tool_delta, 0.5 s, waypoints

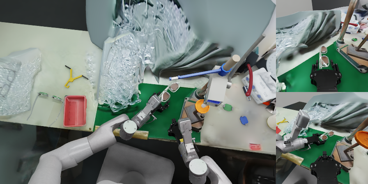R 161 919 135, -19 58 79, 97 -2 24, 0. L 122 987 260, 65 38 66, 71 -1 -70, 55. Camera 1003, 0 96 29, 100 0 0

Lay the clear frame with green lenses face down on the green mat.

R501500500500500500500 L507501492500501499504
